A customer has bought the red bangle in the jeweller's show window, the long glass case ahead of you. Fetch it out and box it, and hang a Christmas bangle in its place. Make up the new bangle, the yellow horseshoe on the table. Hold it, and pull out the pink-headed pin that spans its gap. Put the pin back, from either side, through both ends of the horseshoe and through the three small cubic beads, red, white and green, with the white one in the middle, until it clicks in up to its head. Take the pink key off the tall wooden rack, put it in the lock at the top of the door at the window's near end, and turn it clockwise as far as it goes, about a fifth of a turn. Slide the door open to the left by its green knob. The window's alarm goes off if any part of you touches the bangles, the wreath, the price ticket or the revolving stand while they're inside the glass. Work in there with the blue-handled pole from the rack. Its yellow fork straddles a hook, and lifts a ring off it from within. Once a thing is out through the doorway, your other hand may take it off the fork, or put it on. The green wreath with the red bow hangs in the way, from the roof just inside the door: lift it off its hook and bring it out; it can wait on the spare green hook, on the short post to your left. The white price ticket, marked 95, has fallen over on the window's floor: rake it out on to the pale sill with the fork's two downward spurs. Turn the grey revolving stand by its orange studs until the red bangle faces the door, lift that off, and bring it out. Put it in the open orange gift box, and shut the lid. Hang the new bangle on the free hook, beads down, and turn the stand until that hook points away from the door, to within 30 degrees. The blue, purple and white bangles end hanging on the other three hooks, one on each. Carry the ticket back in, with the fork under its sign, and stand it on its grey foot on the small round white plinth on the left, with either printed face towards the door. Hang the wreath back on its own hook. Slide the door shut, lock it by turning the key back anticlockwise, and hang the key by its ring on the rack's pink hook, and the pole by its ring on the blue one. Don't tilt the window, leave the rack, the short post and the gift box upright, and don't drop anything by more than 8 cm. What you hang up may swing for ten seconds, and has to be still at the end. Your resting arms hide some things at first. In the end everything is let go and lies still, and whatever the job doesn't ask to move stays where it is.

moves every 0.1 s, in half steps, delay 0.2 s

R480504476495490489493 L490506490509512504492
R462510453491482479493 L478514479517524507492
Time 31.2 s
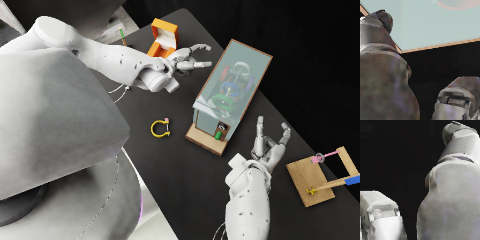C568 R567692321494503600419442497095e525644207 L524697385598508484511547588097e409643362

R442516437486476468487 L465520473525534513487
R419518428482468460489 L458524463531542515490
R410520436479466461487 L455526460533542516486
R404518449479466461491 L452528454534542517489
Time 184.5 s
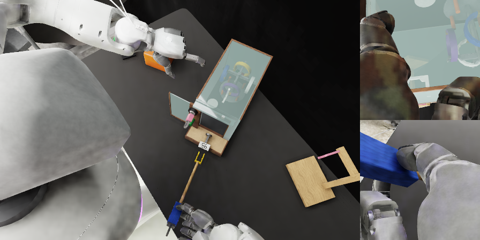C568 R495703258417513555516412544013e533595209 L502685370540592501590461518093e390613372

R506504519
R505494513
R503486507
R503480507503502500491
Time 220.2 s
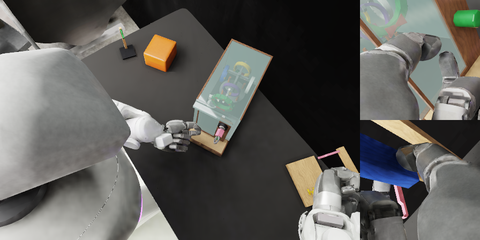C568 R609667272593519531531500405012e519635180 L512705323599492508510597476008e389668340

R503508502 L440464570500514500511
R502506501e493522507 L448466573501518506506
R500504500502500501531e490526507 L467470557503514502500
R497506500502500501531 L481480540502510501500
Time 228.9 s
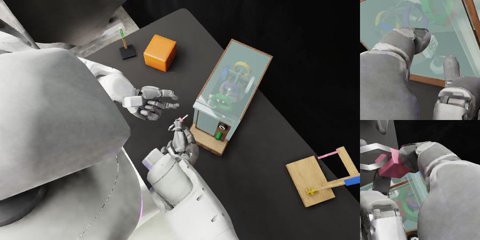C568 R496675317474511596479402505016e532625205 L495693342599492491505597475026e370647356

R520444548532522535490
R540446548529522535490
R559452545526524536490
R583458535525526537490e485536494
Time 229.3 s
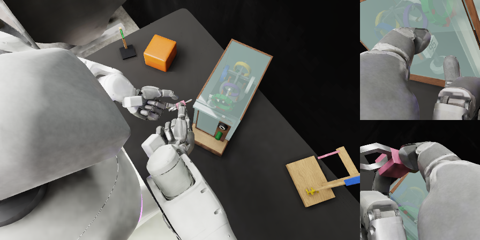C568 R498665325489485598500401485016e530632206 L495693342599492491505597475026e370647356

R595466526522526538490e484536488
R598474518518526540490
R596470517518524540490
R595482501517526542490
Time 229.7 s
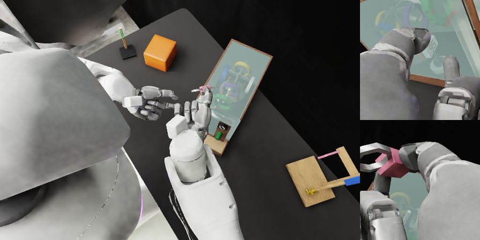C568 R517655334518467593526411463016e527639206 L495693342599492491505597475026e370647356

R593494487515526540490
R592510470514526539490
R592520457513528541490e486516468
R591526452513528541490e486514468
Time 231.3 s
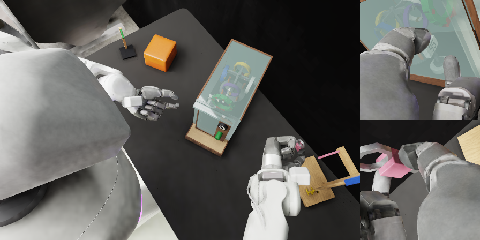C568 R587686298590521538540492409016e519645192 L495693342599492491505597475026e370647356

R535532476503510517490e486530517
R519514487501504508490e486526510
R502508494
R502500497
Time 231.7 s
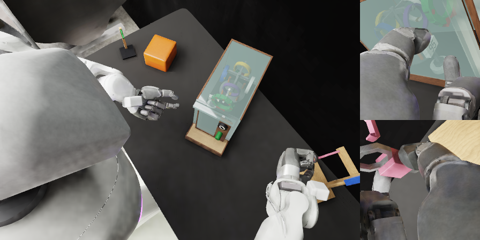C568 R596695292589534531532502405016e518649195 L495693342599492491505597475026e370647356

R503500495
R503500495
R503498495
R503498495
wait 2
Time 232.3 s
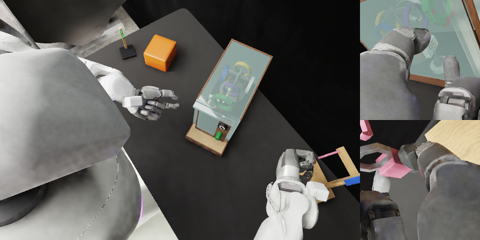C568 R596695291588535531532502405016e517650195 L495693342599492491505597475026e370647356

hold
R507500500503500500490
R515498503504498498490
R521496508
R526498509e497518528
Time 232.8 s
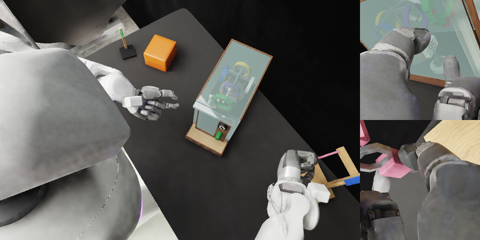C568 R597696291589534531532503405016e517650196 L495693342599492491505597475026e370647356

R523500509e494520530
R517506510
R513508506
R505508503
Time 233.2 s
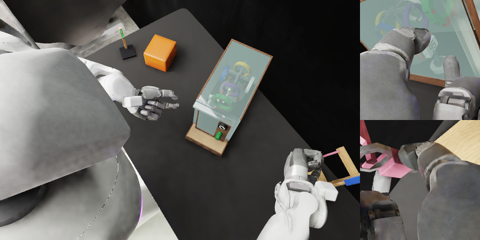C568 R602696292589534532533503406016e517653200 L495693342599492491505597475026e370647356

R500508503
R500506503e491512509
R499502502500498500525e491512506
R497502500500498500525
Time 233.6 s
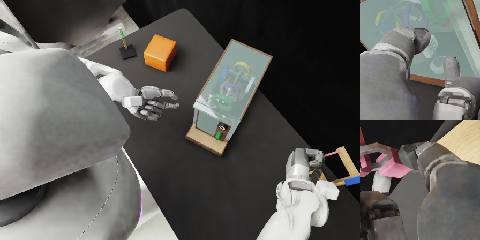C568 R604697293589534532533503406016e518653203 L495693342599492491505597475026e370647356

R500500500500500500516
hold
hold
hold
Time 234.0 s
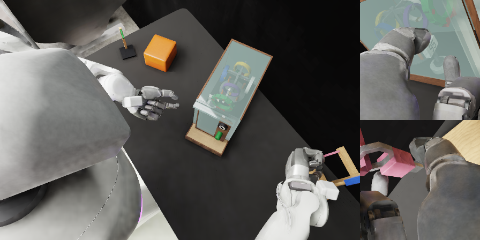C568 R604698293588534532533503406035e517654204 L495693342599492491505597475026e370647356

hold
R485494494
R468488490
R458486483
R452484478
R461488482
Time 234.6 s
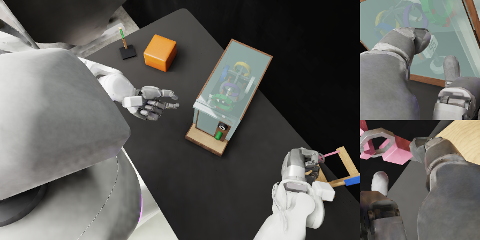C568 R599695292588534533533503406036e515655199 L495693342599492491505597475026e370647356

R475492487e478514479
R487496494e482516494
R494504498
hold
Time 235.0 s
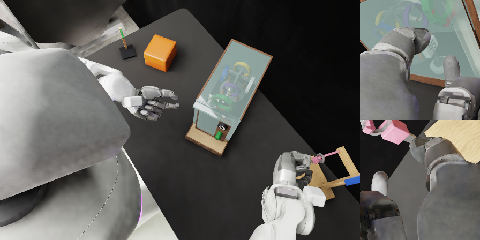C568 R592692289589533532533503406036e511655192 L495693342599492491505597475026e370647356

hold
hold
hold
hold
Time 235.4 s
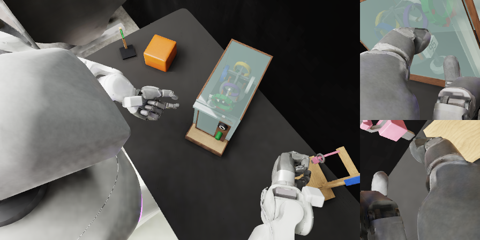C568 R591693289588534532533503406036e511656192 L495693342599492491505597475026e370647356

hold
hold
hold
hold
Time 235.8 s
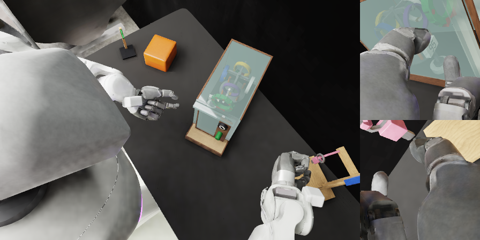C568 R591693289588534532533503406036e511656192 L495693342599492491505597475026e370647356

hold
hold
hold
hold
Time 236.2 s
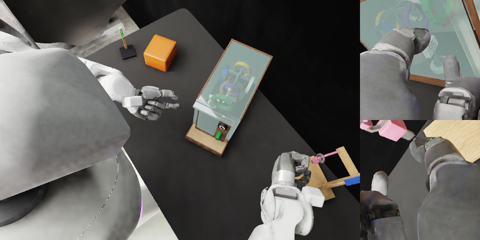C568 R591693289588534532533503406036e511656192 L495693342599492491505597475026e370647356

done
